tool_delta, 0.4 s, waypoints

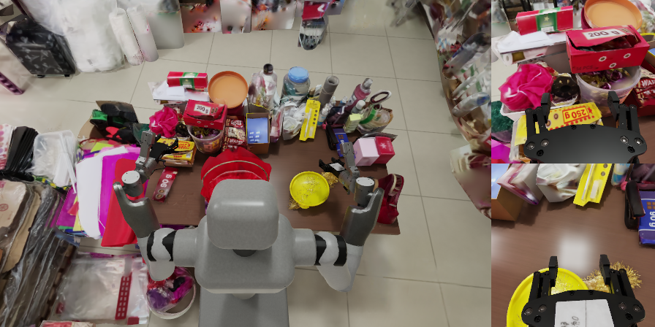R 361 1047 574, -23 57 79, 97 9 22, 51. L -314 971 634, 28 27 92, 96 1 -29, 70. Camera 1239, 1 88 47, 100 -1 0

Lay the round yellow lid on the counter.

R435511497501472506486
